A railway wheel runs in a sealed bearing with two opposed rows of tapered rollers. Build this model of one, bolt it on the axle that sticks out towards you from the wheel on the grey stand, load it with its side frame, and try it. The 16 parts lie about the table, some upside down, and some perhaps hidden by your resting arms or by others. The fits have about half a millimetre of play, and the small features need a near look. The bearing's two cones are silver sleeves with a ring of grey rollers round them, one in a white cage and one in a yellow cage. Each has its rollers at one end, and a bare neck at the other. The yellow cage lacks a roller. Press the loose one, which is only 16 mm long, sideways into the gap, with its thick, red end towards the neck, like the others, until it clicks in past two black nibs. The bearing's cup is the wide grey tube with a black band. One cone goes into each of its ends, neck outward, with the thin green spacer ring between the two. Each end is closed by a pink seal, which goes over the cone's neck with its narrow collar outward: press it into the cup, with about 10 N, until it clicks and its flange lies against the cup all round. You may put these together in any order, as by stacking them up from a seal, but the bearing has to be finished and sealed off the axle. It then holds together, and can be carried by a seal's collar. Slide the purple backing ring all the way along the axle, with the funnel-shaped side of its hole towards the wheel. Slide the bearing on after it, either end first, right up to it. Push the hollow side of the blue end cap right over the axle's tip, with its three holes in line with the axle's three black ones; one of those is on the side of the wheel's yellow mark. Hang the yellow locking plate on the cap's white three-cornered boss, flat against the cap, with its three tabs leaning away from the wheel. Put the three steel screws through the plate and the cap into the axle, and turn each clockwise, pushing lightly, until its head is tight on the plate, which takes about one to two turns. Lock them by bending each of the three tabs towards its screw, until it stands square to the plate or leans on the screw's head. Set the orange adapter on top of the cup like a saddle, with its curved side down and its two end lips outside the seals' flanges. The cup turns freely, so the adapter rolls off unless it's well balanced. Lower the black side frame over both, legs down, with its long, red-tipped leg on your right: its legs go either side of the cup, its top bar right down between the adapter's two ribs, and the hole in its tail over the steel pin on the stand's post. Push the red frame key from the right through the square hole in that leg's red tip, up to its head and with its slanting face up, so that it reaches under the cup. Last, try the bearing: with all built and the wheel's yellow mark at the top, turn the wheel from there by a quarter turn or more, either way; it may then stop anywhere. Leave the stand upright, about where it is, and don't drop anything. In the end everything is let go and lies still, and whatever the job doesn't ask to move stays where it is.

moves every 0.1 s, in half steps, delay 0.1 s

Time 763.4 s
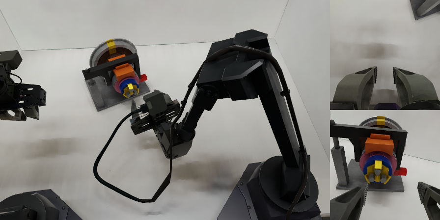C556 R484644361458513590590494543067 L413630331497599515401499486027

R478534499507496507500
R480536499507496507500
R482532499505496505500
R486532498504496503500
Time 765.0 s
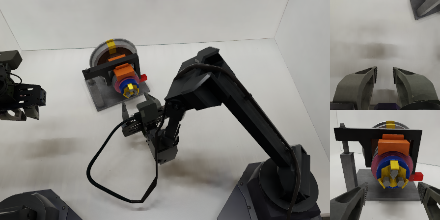C556 R475650363455500589589500545067 L413630331497599515401499486027

R503508496
R504504499
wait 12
R497500510
R491500519502500502500
R488502526
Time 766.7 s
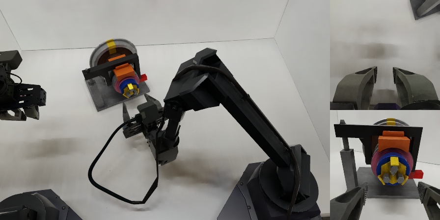C556 R476651363454501589589500546067 L413630331497599515401499486027

R487500532
R488498528
R486496524
R487496522
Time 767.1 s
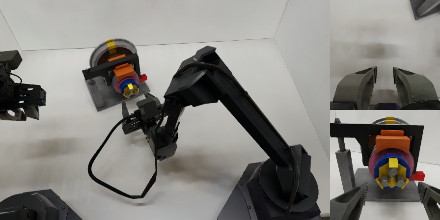C556 R474652366454500589589501546067 L413630331497599515401499486027

R487496520
R488496523502500502500
R487494522
R489496517
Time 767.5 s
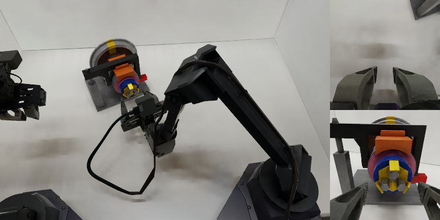C556 R473652369454500589589501546067 L413630331497599515401499486027

R492496513
R493494507
R493494509
R495494507
R493494507
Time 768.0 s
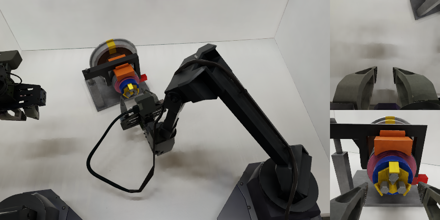C556 R473652370454500589589501546067 L413630331497599515401499486027

R497496506
R497498504
hold
hold
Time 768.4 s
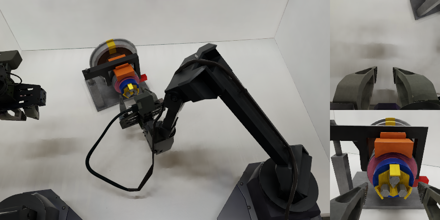C556 R472652371454499589589501546067 L413630331497599515401499486027

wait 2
R502500502
R499500504
R497500510
R494500513
R496500512
